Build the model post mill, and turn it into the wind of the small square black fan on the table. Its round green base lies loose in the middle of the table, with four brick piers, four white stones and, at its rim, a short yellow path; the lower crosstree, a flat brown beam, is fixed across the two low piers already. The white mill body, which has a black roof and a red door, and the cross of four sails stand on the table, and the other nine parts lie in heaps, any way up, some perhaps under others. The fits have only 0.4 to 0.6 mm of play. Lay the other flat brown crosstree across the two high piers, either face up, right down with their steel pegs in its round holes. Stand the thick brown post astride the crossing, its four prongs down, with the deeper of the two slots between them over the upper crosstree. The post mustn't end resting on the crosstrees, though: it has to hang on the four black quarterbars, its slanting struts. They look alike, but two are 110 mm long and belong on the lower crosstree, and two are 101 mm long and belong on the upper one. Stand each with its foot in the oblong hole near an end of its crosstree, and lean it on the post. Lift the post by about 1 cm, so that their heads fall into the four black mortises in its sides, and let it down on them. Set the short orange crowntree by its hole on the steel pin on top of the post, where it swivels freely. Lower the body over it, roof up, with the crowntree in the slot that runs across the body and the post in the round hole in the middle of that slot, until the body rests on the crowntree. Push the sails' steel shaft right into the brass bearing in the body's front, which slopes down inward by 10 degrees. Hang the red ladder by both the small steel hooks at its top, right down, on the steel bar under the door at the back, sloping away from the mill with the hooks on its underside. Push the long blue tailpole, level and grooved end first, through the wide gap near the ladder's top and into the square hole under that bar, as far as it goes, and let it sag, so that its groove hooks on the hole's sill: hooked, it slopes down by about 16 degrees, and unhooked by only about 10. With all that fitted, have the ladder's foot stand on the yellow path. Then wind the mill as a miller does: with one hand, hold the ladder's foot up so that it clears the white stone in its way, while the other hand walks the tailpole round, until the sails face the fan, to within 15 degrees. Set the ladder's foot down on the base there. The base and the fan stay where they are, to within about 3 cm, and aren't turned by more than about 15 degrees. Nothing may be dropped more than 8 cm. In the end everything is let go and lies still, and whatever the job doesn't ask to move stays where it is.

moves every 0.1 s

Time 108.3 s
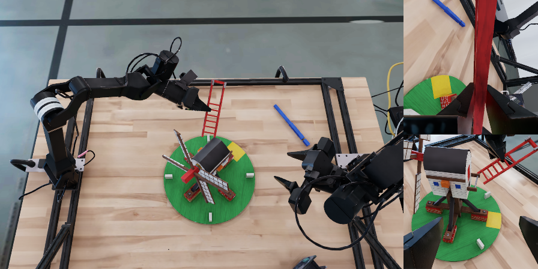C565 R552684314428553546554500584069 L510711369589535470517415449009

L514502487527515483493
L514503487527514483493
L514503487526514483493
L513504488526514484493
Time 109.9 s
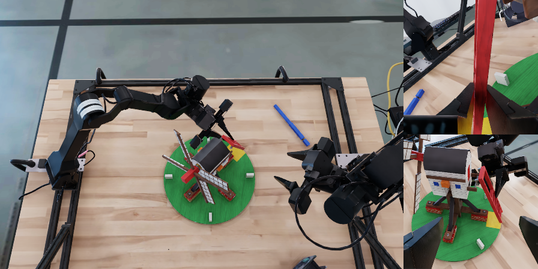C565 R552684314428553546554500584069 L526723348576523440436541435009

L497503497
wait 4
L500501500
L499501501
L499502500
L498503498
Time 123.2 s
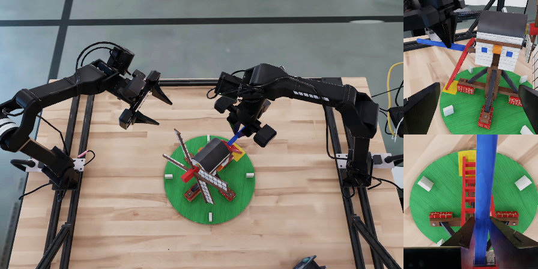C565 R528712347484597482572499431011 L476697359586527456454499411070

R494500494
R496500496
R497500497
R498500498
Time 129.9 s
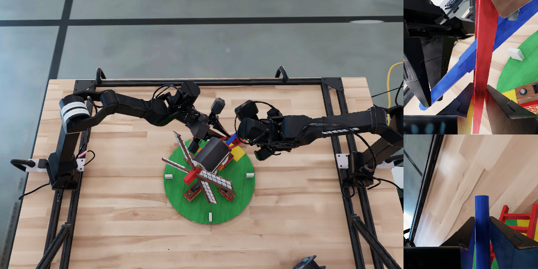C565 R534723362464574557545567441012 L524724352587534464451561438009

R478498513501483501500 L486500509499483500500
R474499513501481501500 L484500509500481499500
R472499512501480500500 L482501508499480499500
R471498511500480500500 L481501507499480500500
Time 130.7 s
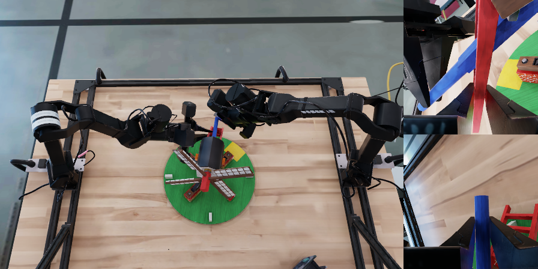C565 R512723370440574531569567473012 L509724356593534514490561422009

R469498501501479501500 L480501500499479499500
R469498498500480501500 L480501498498479499500
R470498495500480500500 L479502497498480500500
R470498494501480500500 L480501496499480500500
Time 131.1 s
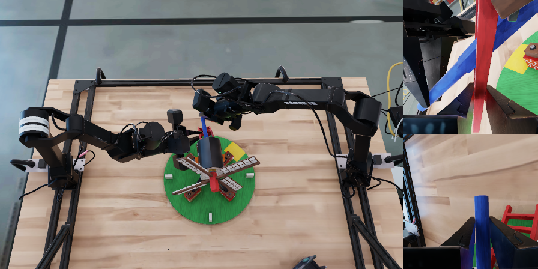C565 R499723370433573513573568492012 L501724355586533540512561422009

R470498492501479500500 L480501494499479500500
R471498489501479500500 L480501493499479500500
R473498487500480500500 L482501491499480500500
R474498486500480500500 L482501490499480500500
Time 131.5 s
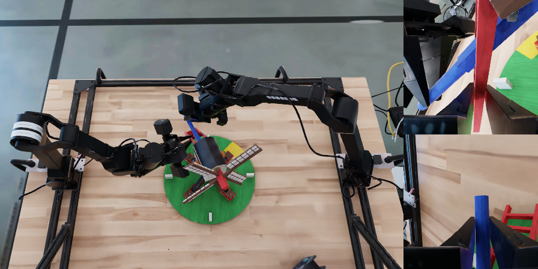C565 R488723366432574494572568513012 L494724352571533562534561429009

R477499486500482500500 L485501490499482500500
R480498486501484500500 L487500491499485500500
R485499489501488500500 L490500493499488500500
R489499490500490500500 L492500493499490500500
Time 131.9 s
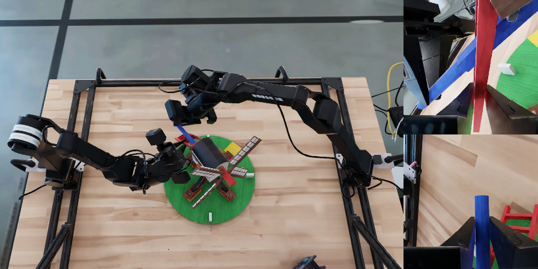C565 R480723361435574481568568528012 L489724349557534575547561436009

R493500492500494500500 L496500496500493500500
R496500495500496500500 L497500498500496500500
R498500497 L500502497497499497500
L502504495493500494500
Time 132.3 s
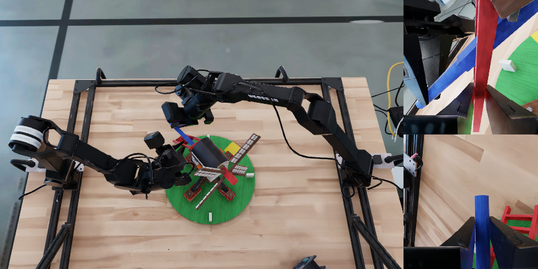C565 R479723360436574478567568531012 L488724348555534577552558437009

L504505495491500492500
L505505495490500492500
L504504495492500494500
L503503496494500495500
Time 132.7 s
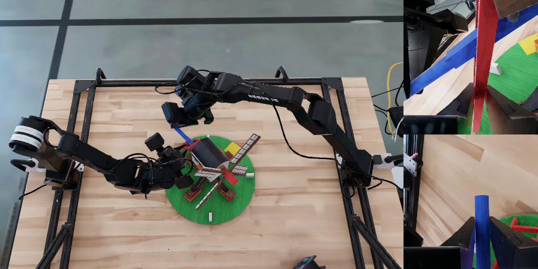C565 R479723360436574478567568531012 L490726346558537572557545431009

L502501498497500497500
hold
hold
hold
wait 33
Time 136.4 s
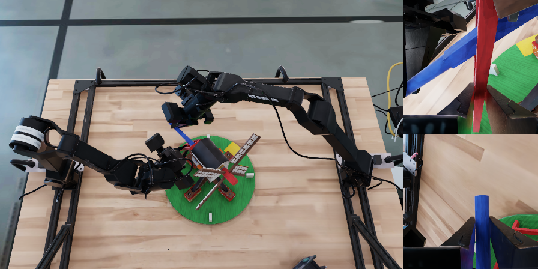C565 R479723360436574477567568531012 L490726345559538572558543430009

R500500500500500500514 L500500500500500500514
R500500500500500500513 L500500500500500501514
R500500501500500500509 L500500500500500500510
R500500503
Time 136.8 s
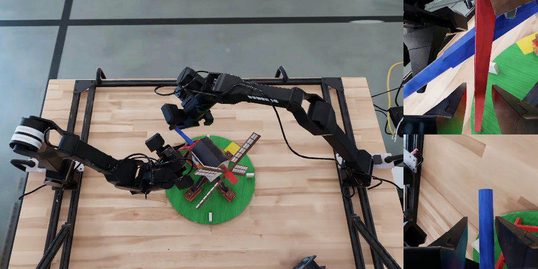C565 R479723358436573476567568531024 L490727345558538572558543430022

R500499503
R500500503
R500500503
R500500503
R500500503
R500500503
hold
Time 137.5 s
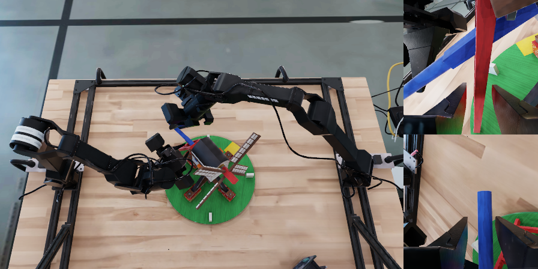C565 R479723359436573476567568531024 L490727345558538572558543430022

R503496502 L497498496
R507492503 L494496492
R513486505 L489493486
R516482506 L486491483
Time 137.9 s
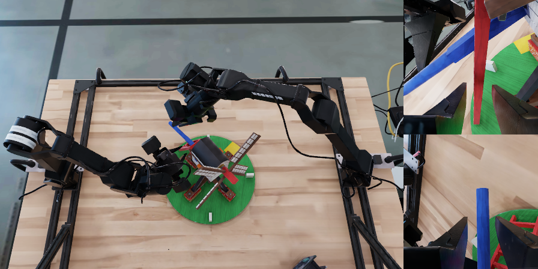C565 R482719360436573477567568531024 L487725341558538572558543430022

R520480504 L485491481
R523482502 L486491483
R524482501 L493494490
R524482501 L498497497
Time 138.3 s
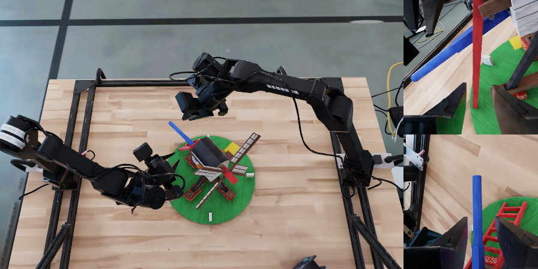C565 R491711361436573477567568531024 L483722336558538572558543431022

R524482501
R524482501
R515489501
R505496500
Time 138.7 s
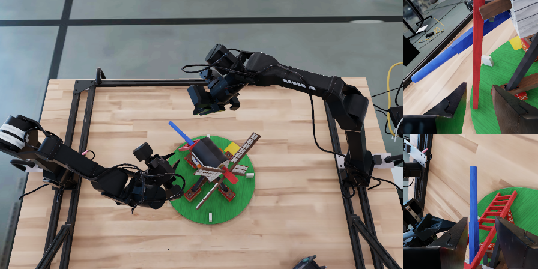C565 R498705362436573477566568531024 L483722336558537572558543431022

hold
hold
hold
hold
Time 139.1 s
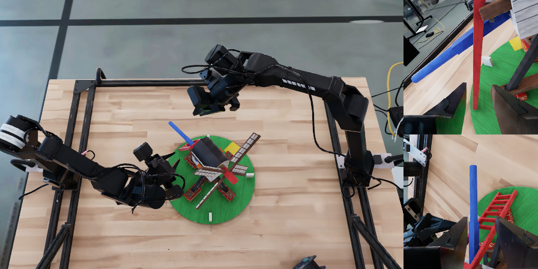C565 R498705362436573477566568531024 L483722336559537572558543431022

hold
hold
hold
hold
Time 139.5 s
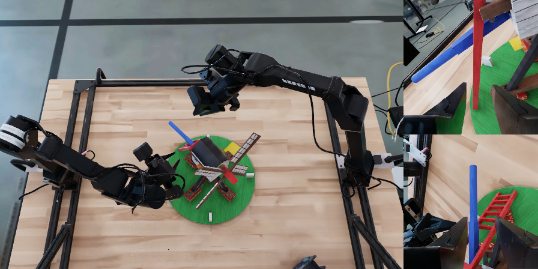C565 R498705362436573477567568531024 L483722336559537572558543431022

hold
hold
hold
hold
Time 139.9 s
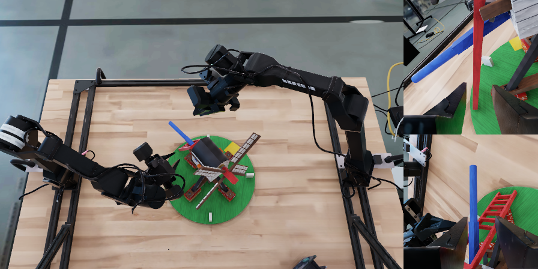C565 R498705362436573477567568531024 L483722336559537572558543431022

done
